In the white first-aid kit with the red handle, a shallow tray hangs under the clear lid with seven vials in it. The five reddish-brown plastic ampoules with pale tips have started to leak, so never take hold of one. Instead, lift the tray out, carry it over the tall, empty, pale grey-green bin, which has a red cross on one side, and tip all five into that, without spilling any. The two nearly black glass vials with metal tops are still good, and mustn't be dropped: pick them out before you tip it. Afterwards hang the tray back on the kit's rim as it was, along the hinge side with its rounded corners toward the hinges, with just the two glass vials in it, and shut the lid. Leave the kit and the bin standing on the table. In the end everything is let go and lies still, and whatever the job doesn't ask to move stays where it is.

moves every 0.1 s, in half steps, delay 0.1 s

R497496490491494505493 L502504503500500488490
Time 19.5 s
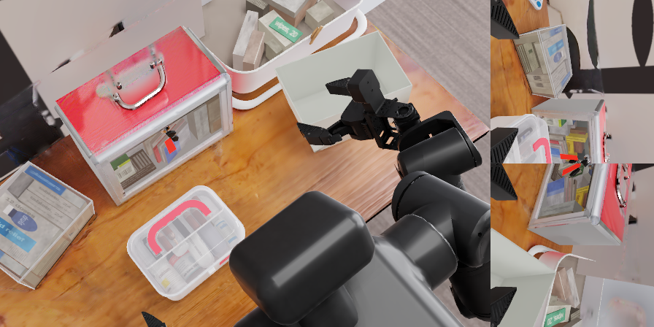C566 R535775406434557548558500581108e609763305 L441780297455529584588503547108e513727180

R493492481481490511494 L502508508501500478490
R496484481476488515486 L505506511501502474478e443492471
R495480480474486516489 L505508511500504469482e424490464
R496480481474486516484 L509510511499506468475
R492482479473486517489e510494548 L505510511499502468482
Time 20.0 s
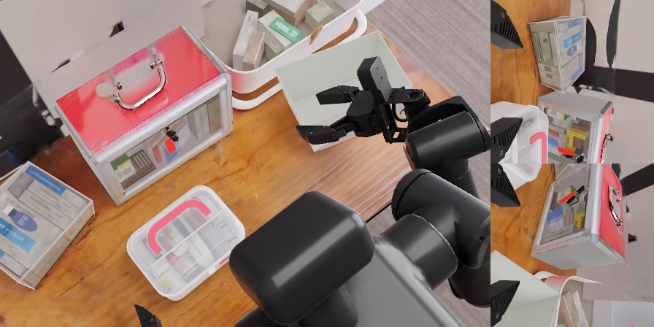C566 R533772399422557527547523585094e609764313 L442783299464538585587481546086e504726176

R494482478473488517485e513492544 L503506512500502469477e448502487
R497484480474488516489 L503504512498502471484e441502487
R492486475472486515483 L505508509496504470479
R490490471469488514488 L502504511497504469485
R486492469468490513482 L499504510497504469480
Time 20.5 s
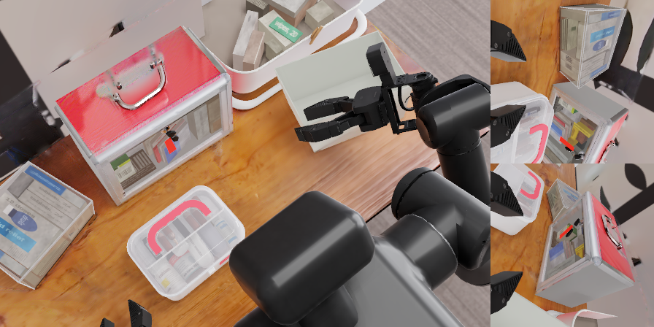C566 R529769390412548501529552580073e611762324 L444786302479549585577455545057e493727174

R493500469467492511487 L501504509496504470486
R491508461464496506479 L500508507494504471482
R483516457462498502485e533474515 L499508505494504471487
R478524448460500499478 L498508504494502471484
R477534446460502496484 L499508505494504471488
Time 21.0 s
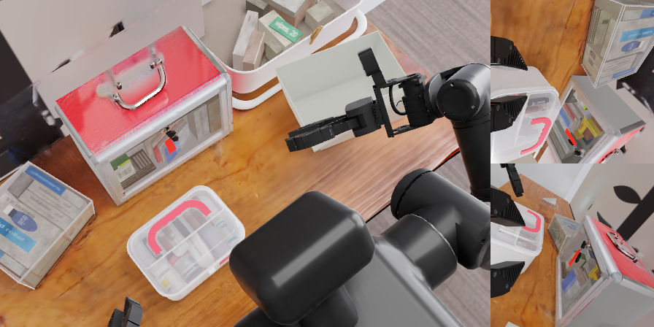C566 R524769380409539483521576561047e619756330 L446788304499556583561435545033e480730174

R471538445464506491478e532476490 L500508504494504471485
R470544446467508487485e558456491 L499508503492504472489
R487538456477502488490 L498506501495502484493
R487540456481504484487 L497506502495504484491
R478542460479510480489 L504506502493504474492
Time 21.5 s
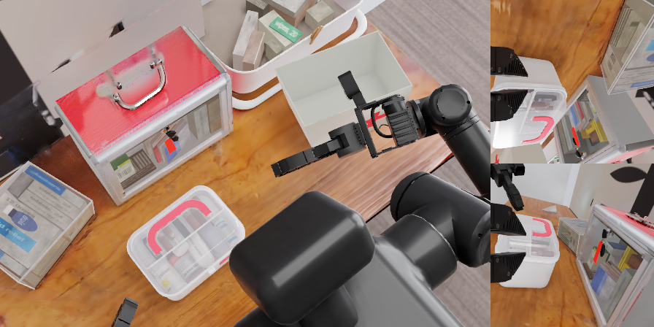C566 R518777369411541478531587538022e626750329 L448789305516558580545424546017e467731176

R483534457483506487492e519482493 L497506502494502483494
R486528466487506489491e515486493 L500506500496502486494
R486528469487506487493 L504506500497504483500
R486526469489506486500 L501506502496504486500
R487520475491504489500 L501504502497502490500
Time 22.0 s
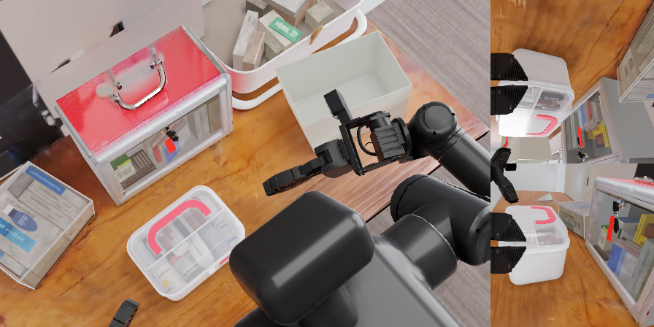C566 R514785362415549479545586523006e629747327 L449790305528557577533419548005e457730179

R493514481494502494500 L500504500498500492500
R493512485495502496495 L502502499498500492495
R493512488494502494496 L500502500499502494495
R494510487494502494500 L501502502497502495500
R494506490497502495500 L501502502499502494500
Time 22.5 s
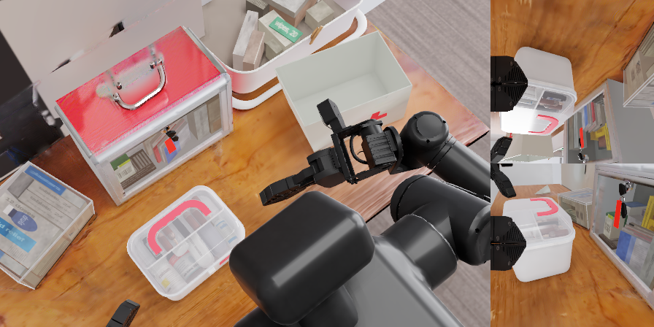C566 R512789358418554479551584517000e629747327 L449791305533556576527418550000e453729180

R494508490498502497500
R494508487498502497500 L500502500500500496500
R497508490497502495500 L503500501499500494500
R499504494
R498500497
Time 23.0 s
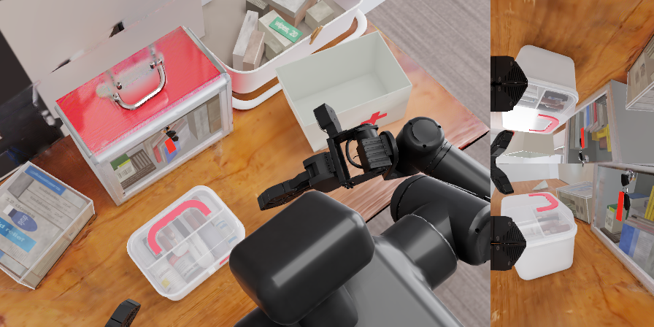C566 R511791356420556480554583514000e629748326 L449791306536555575524417550000e450729181

hold
hold
R483504499 L503508517
R466512497 L508514533
R455516499 L512514539
R452514499 L513514537
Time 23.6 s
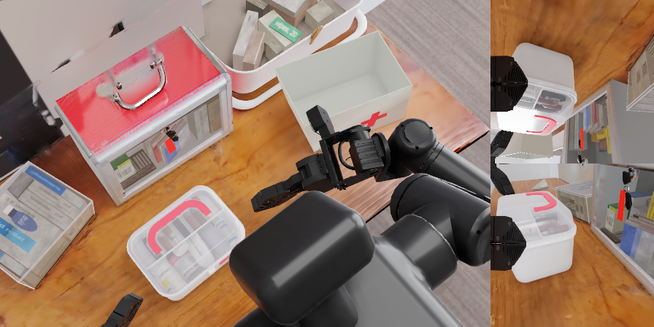C566 R506793356420557479555583514000e626750328 L450793310536556575524417550000e447730184

R457512498 L512512535
R461510498 L510512536
R474506495 L511508526
R485502490 L513502513
R492500486 L516500504
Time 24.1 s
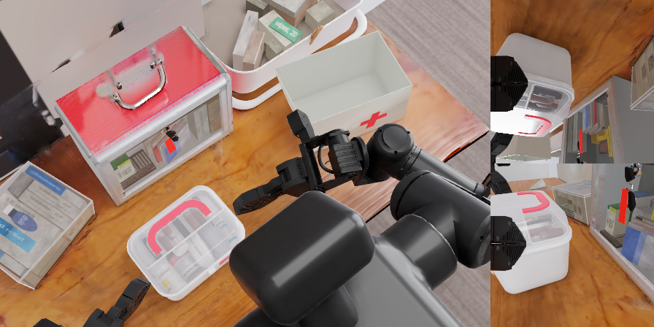C566 R498795355420556479555583514000e620755330 L453795317536556575524417551000e443734188

R494500483 L519498500
R495488484501498502500 L516488500500502500500
R493478485 L515476502
R489462490501494502500 L511460507501504502500
R485452495503494501500 L509452511500504504500
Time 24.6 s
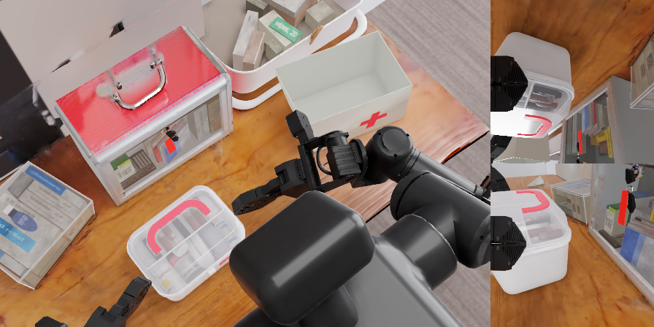C566 R497794355421558481556581515000e620755330 L453794318534558574526419552000e443733188

R479442504504494500500 L503440517500506504500
R475434508506494499500 L498434524500506504500
R466430518507494500500 L490430534501506509500
R462432523507494500500 L484432540501506509500
R457438529509494499500 L479438546502506508500
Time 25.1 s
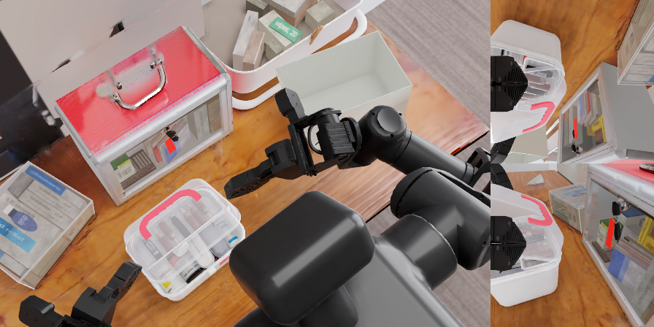C566 R493781361424563482559578521000e616754341 L449781323531563571532422554000e436728192

R452444534509492499500 L475444551501506509500
R449454536507492500500 L473456552500506507500
R447462539507494500500 L471464553500506507500
R465476519504496502500 L488480531500506504500
R464484517504496502500 L489490528499506505500
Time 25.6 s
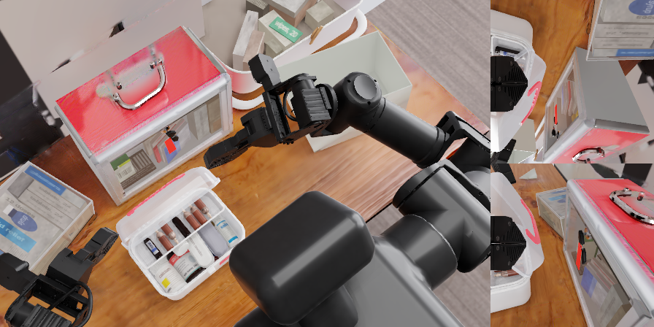C566 R483771372427567486561573529000e604752357 L440771335528566570540426554000e418710206

R455490530504494500500 L478496544499504505500
R454496532506494499500 L479506546496506509500e473430582
R460500527504496500500 L484510535498504504500e485478556
R471500513503496501500 L495508522
R478500502 L504506514
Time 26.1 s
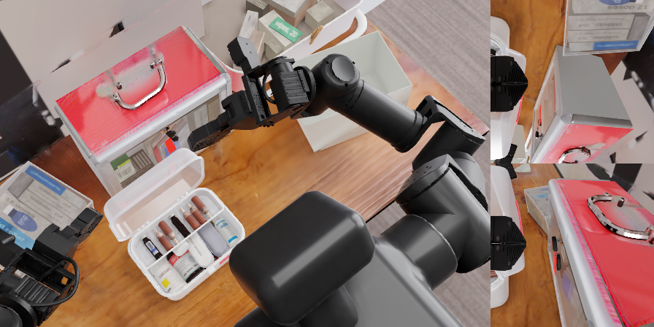C566 R475771382429569488563570534000e595750364 L432770345525568569545429554000e411688222

R492496507 L495504503
R504496514 L484502493
R527502495505498497514 L489506478498502504500
R545512475513498490506 L497508469498500508500
R548518452518496487505 L513508467497502507500
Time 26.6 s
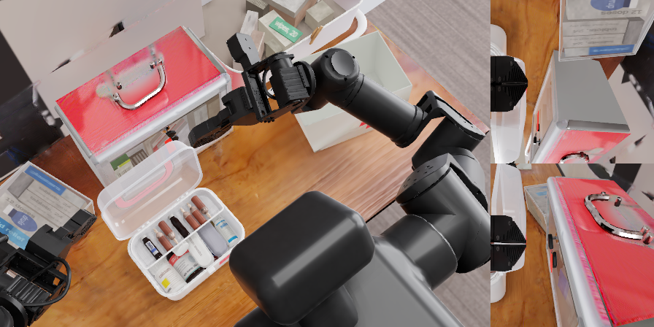C566 R478771382430571489563568537004e595749365 L429772343525570567548431554000e411688222

R547522446519496486500 L514508468496502505500
R536516455514498489500 L510504478
R507518454515498486511 L513506476497500507514e512542462
R485522444520496483511 L515508470494502513509e517558455
R478512445513494490508e472506508 L518502480497502507507
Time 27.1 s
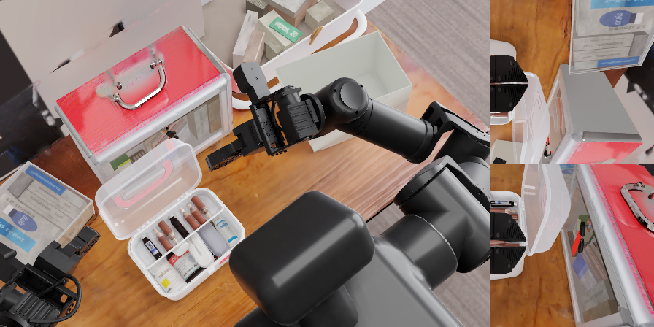C566 R485777371441581500571552548009e600751360 L431775335520575564553437557004e414696212

R470510450512494493515e463504513 L515502482499500505510
R465518454519496486513 L515508475496502512510
R463514443514494489510 L520504479496502509508
R463510447512494493515e442506509 L513498490499502505510e519546481
R470512458513498490513e448496515 L508500493499500503508
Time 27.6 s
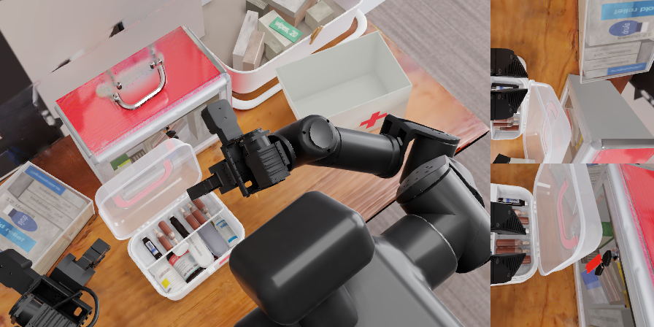C566 R478781359450586510574537557027e587755361 L435777329514579560559445559016e419711204

R474510462513496490509 L506500494499500503506
R477508470510496494500 L509500495
R482506478507498496500 L507500496499500503500
R487504482504498495507e475470536 L506502494498500504508e501498497
R491504489507498496507e479466539 L504502495499502503508
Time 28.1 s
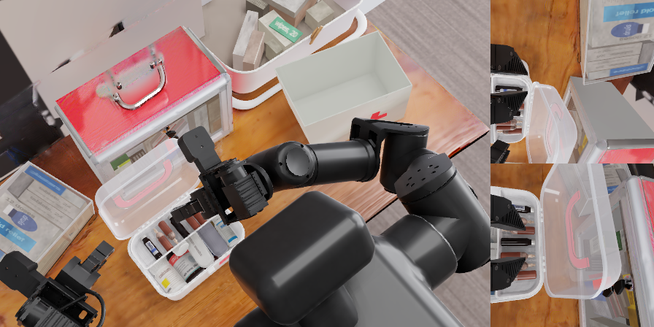C566 R473784351455588516575527560039e577754364 L436777327512580559561447559022e421716202

R492504491507498496505 L503502493499502503506
R492504491 L504502495
R492502491503498498500 L507502496498500501500
R492504491505500497500e478472525 L506502494
R492502491505500497500e476468526 L504502495499500503500
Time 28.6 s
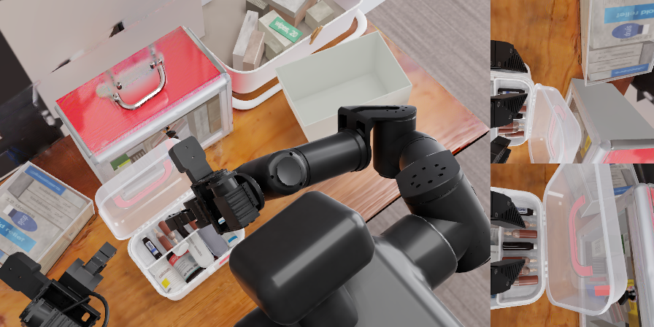C566 R471785349458589519575523562044e572748369 L436778326511581558562449560028e421716202

R495502496 L503502498
hold
hold
hold
hold
R493520504500500500489
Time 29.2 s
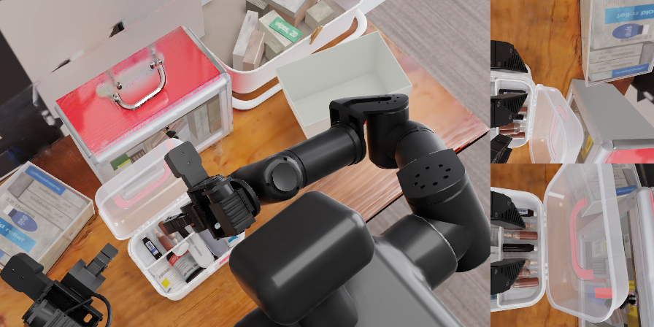C566 R470785348459589521575521562044e570745372 L437778326510581558563450560028e422717201

R486540508500500500489
R488550507499500498484
R491548505499500498489e497498502
R495542503502500499491e498494504
R499534505502500499495
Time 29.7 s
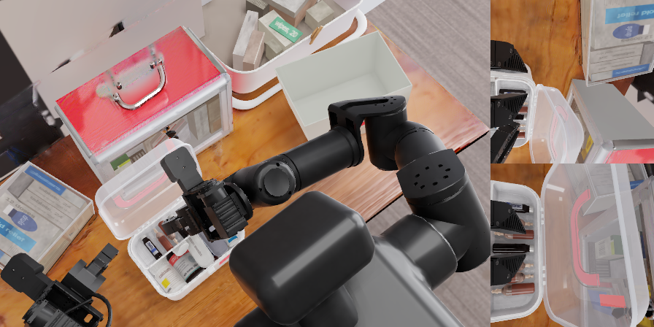C566 R467794349458589520575522562027e569746372 L437778326510581558563450560028e422717201

R501530502
R502528503
R504520500502502499487
R504512500501502497487
R503504498499500498490
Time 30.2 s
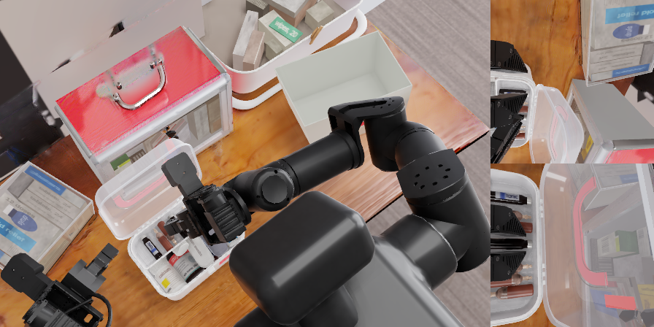C566 R466800350458588521576521562018e570746371 L437778326510581558563450560028e422717201

R502502499500500500495
R503502501500500500495
R503502501500500500495
R502500499500500500490
hold
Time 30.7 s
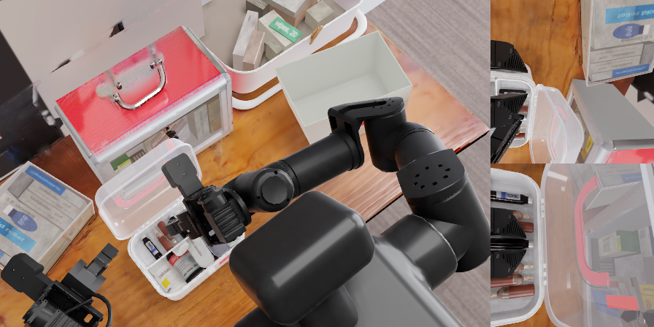C566 R467800350458589521576521562015e570746371 L437778326510581558563450560028e422717201

hold
hold
hold
R499476503 L507502503498500504500
R496452505 L513506506495502508500
R505432511501492502490e504460533 L519506507494504509500
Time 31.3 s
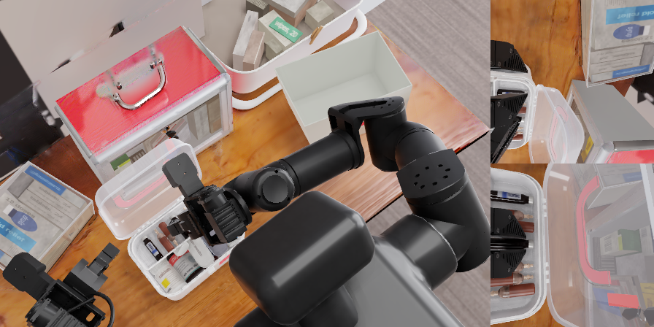C566 R468798349460589521576520562015e570745372 L438779326508582557563451560028e420714203

R519430512501484502490e521446543 L517506508495502508500
R516452514502488503490 L512508500495502508500
R530478515502482503490 L523510503494504506500
R556494515501470502490 L523508512495502510500
R541496522503482501490 L521506508495504508500
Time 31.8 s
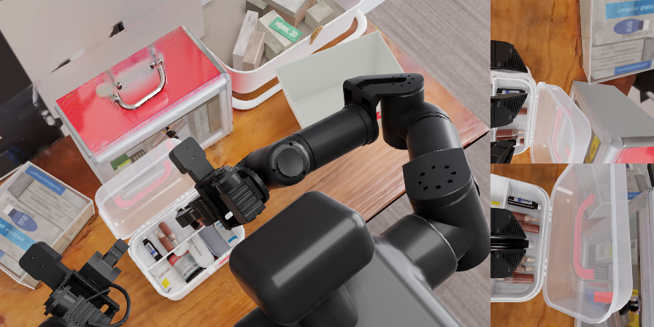C566 R474789351456589513565521573015e577736379 L441780328502584554567459562028e412693216

R541494522503482501490 L524510504494504506506
R554496512499468503490e572444515 L521508511495502510506
R541496522503482501490 L520506506495502508500
R543496521502482499490 L520508506495504508505
R558500511500468500490 L522510513495502510505
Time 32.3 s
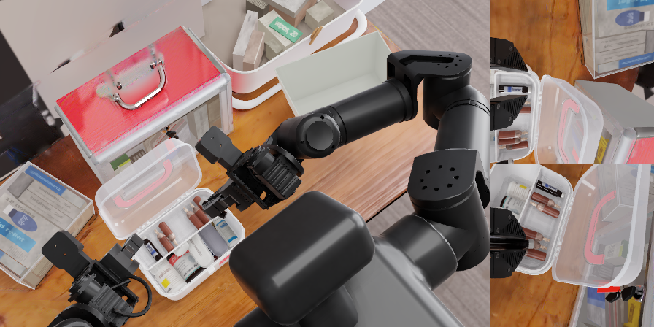C566 R486789354454589504549521585015e593725382 L445782330497587550571467562033e409686230

R542498523503482501490 L520506509497502507500
R540498523503482501490 L523506507494504506506
R548502513501470502490 L520506509495502510505
R538500524503482501490 L520504509497504507500
R528500518503486501490 L515506505497502502500
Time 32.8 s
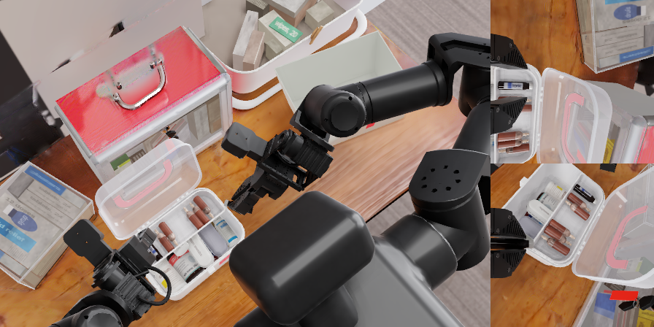C566 R499790356455589493528522594015e606716381 L450784333491588546574475563038e408684244

R527502514501482502490 L506502506498500504500
R528502516503484501490 L506502506e498510513
R523502514503488501490 L507502503499502503500e498510508
R515500510501492502490 L504502502
R512500509501492502490 L505500504499502503506
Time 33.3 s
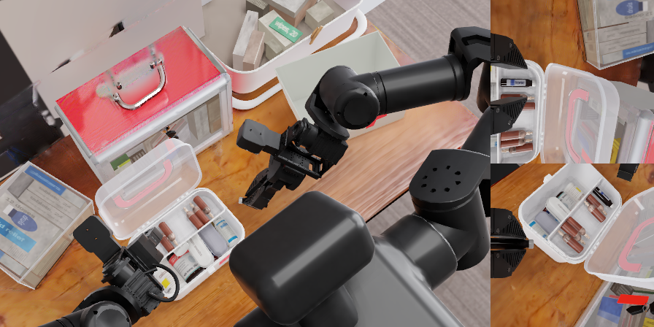C566 R506791359456589487515521597015e612711379 L452785333489589545575478562039e408685249

R510500505500492500490 L503500505499500503506
R509500506502494499490 L505500504
R507500508503494501490 L505502504499500503500
R507500508501494502490 L505502504
R509500506501494502490 L507500503498502501500
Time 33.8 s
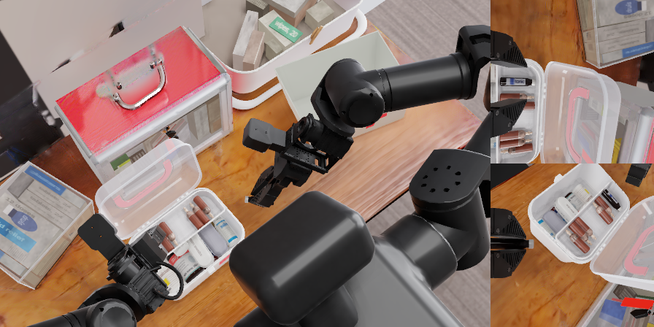C566 R509792360457589485509521597015e614710378 L452785334487589544575480563043e409685252

R506500506 L504500502
hold
hold
R497496499
R497496499
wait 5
R500530500500494500490 L500518504500502500490
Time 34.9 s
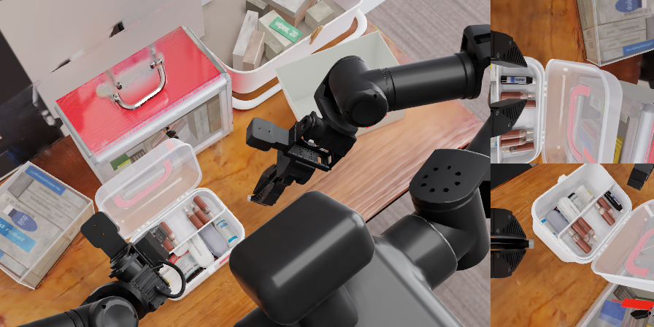C566 R510792360456589484507521598015e615709378 L453785334487589544576480562043e409686254

R501560502500490500490 L500536512500502500490
R506556494496494498490 L500532507500500500492
R506558491496494498490 L500526504500500500488
R503568498499490498490 L501528506500502500490
R508576493498490497490 L499532505500502500492
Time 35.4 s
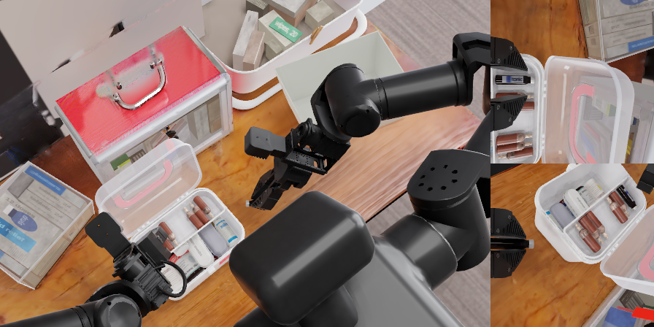C566 R510804361457588482500520598015e613713378 L453792336487589544577481561031e409689258

R506576494499490498490 L499530503500500500495
R508578493497490499490 L500528500
R508556493496494498490 L500520500
R508540493 L500520500
R502534496e498524492 L501524502
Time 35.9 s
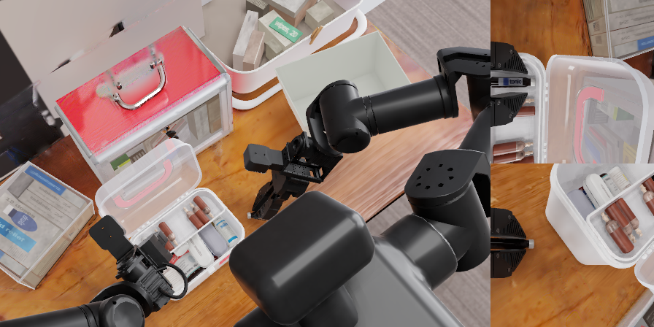C566 R510820361459589478492521598015e609720378 L453798337487589544577481561026e409692262

R506524494499500498514e502520492 L502518499500500500485
R503510493500500500509 L499506498500500500485
R499502498500500500507 L498500501500500500489e498506492
hold
hold
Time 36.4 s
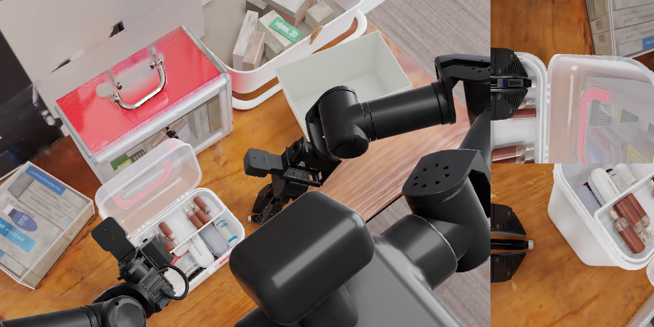C566 R511823360460589478492521597023e609723377 L453801337487589544577481561015e409695263

hold
L500500500500500500506
R501502502500500500506 L500500500500500500490
R500500500500500500506
R502500499500500500505
hold
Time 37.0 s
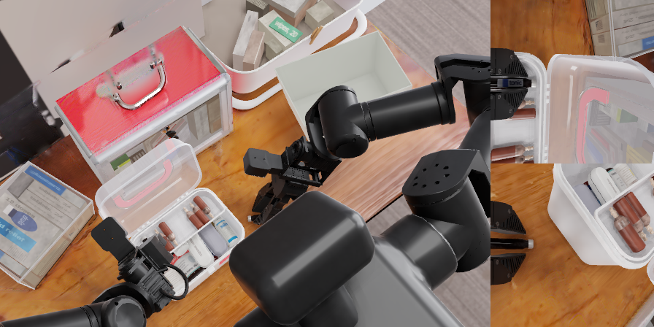C566 R511823361460589478492521598028e609722377 L453801337487589544577481561015e409695262

hold
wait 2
R500468500 L497478502
R500434500 L494458506
R487408506508488509500 L490430503503504501490
R483400506512478516500 L486418492503510501490
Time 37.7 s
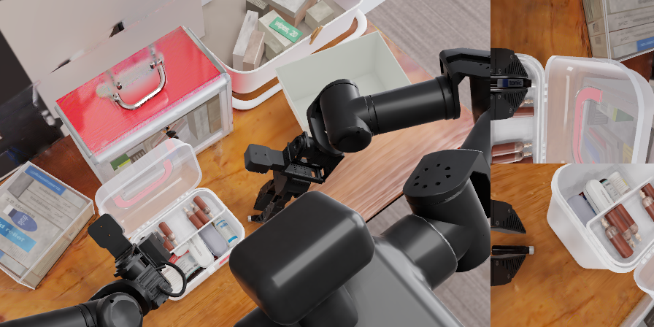C566 R511815360460589477491521597029e611719377 L453796337488589543577481561015e409692258

R482414501512474516500 L469446472503520501490
R483430503512474516500 L455476457503528501490
R489456502509482511500 L461496463500518500490
R487462501509484511500 L459496467501518502490e509504415
R478454495511476514500 L456498454501526502490e515514397
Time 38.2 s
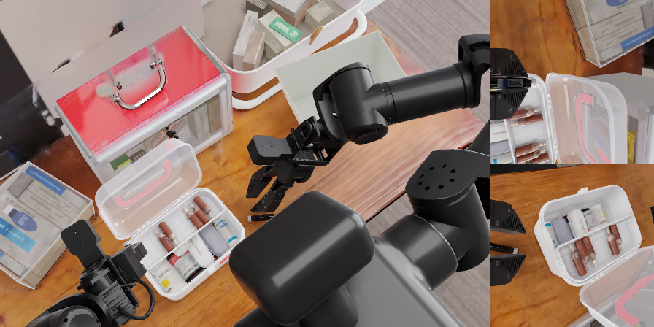C566 R507798360453585476469510595029e616711377 L446787329497589545587481544015e409683236

R482464497509482511500 L459498467500516500490
R475472494509482511500 L460496468500518500490
R469472491510478513500 L459496459501526502490
R472478489507482512500 L460496468501516502490
R471488487506484510500 L471494480502510499490e512518462
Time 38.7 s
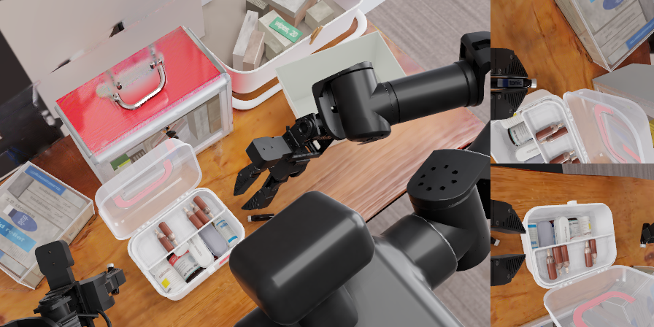C566 R501789358448582474452497588029e616710377 L437788318506589545595481525015e413686217

R470492485506484510500 L478496483502510499490e509512473
R470494485505486509500 L481496488501508502490
R478496490504488507500e488520503 L487498489501508502490
R487498494502492503500 L493498492
R490500495501496502500 L493498497
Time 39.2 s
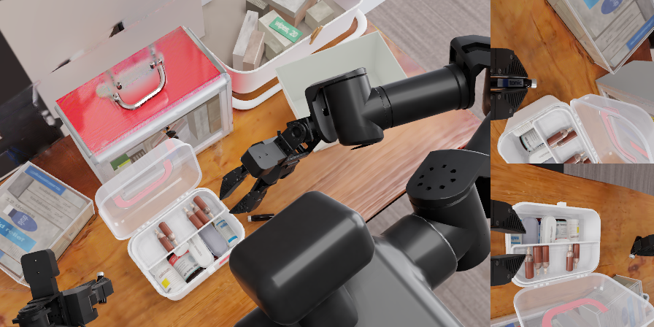C566 R494787355446579472442489581029e613713378 L433787314510589545597481516015e415688211

R488500496502494503500
R488498496502494503500
R490502495503496501500
R489502493504494502500
R487500494502494503500
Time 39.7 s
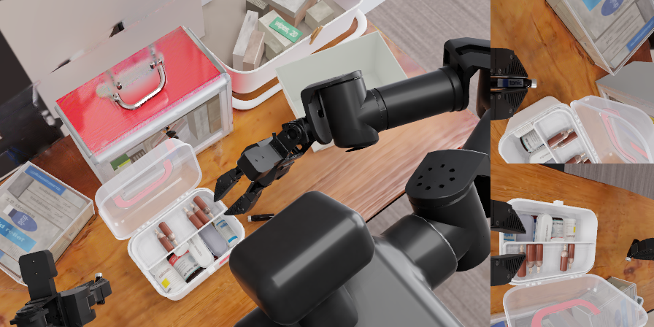C566 R491787354445578472439485578029e611715378 L432787313510589545597481516015e415687211

R493500497
hold
hold
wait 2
R493526497500500500492
R490548495500500500492
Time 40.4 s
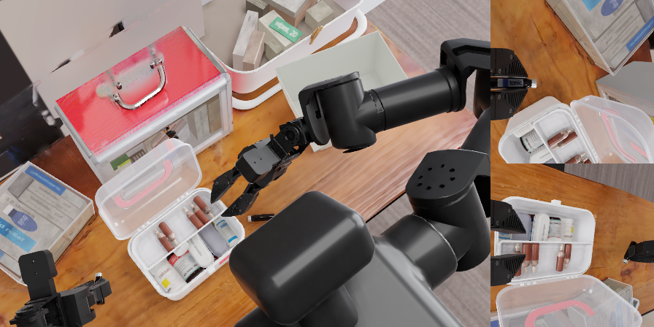C566 R490787354444578471438484577028e610716378 L432787313510589545597481516015e415687211

R494554490499500498491
R493546492499500498495
R493538492
R494534494
R497520495500502500487
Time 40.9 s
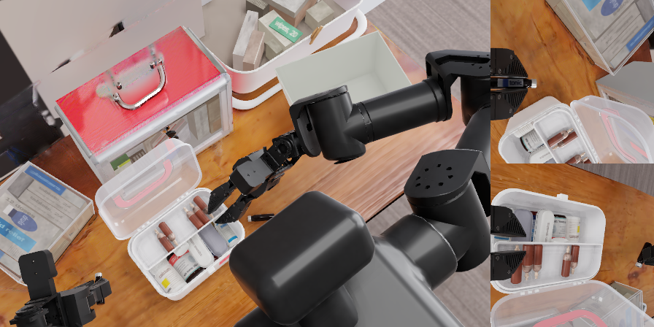C566 R487798353444578471437484576020e607722378 L432787313510589545597481516015e415687211

R499508498500502500487
R501502497500500500491
hold
hold
hold
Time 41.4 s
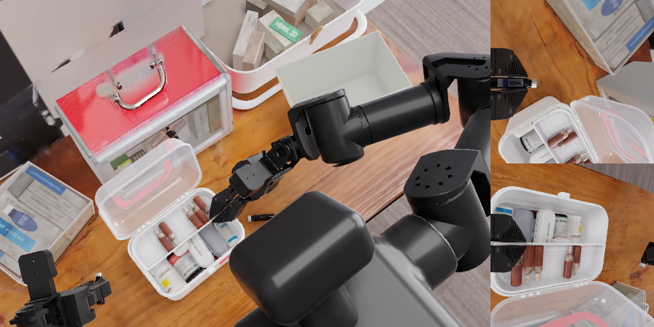C566 R487800352444578472438484577004e606723378 L432787313510589545597481516015e415687211

hold
hold
R500500500500500500496
hold
hold
hold
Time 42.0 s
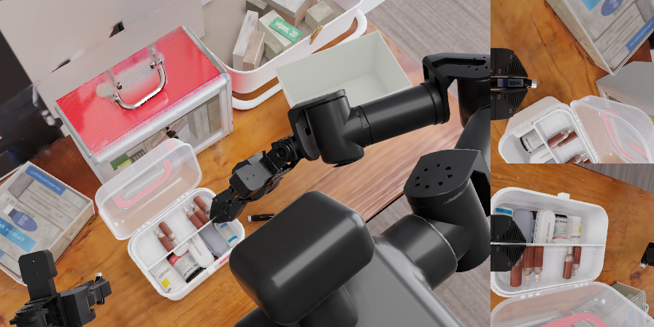C566 R487800352444578471438484577002e606722378 L432787313510589545597481516015e415687211

hold
R502484499
R503468498
R509446499
R514436501
R514444501
R511454503
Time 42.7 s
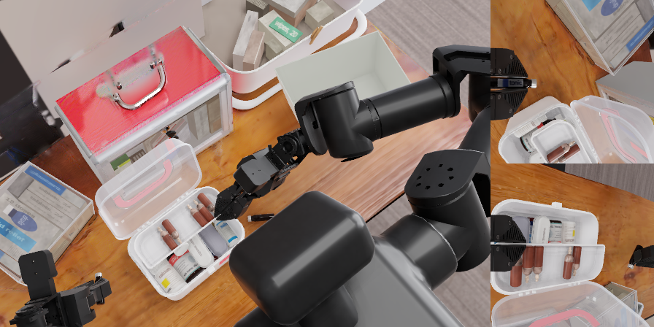C566 R490791351445578471438485577002e609718378 L432787313510589545597481516015e415687211

R505474501
R500488504
R499496503
R497496502
R497496502
R497496502
R498496504
hold
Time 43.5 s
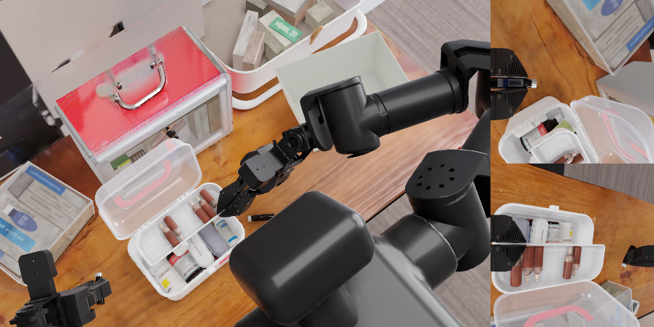C566 R491786351444578471438484577002e612715378 L432787313510589545597481516015e415687211

hold
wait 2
R522476513
R541454524
R557442547
R569442556500504500498
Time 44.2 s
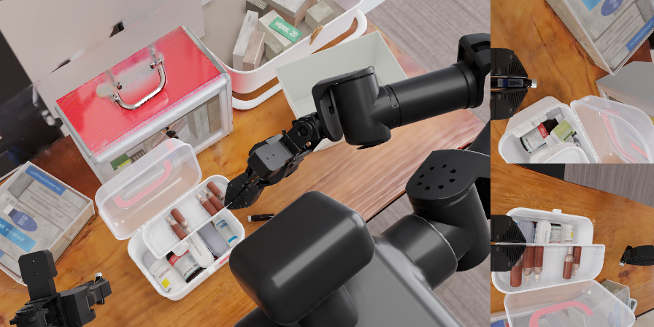C566 R497780354445578470438485577002e617709376 L432787313510589545597481516015e415687211

R565458561
R557472555
R553478549502504499498
R531488532
R532494534
